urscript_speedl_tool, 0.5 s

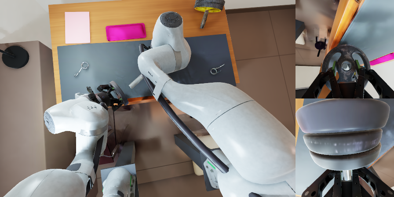R 86 665 249, -2 100 -5, 66 -2 -75, 28. L -113 648 80, 42 84 35, -59 -3 80, 64. Camera 737, 7 99 8, 100 -7 0

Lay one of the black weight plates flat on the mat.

speedl(in_tool([0.000, 0.000, 0.000, 0.00, 0.00, 0.00]), a=5) # right
rq_move(255) # right
speedl(in_tool([0.066, 0.106, -0.009, 0.02, 0.68, 0.27]), a=5) # left
rq_move(188) # left
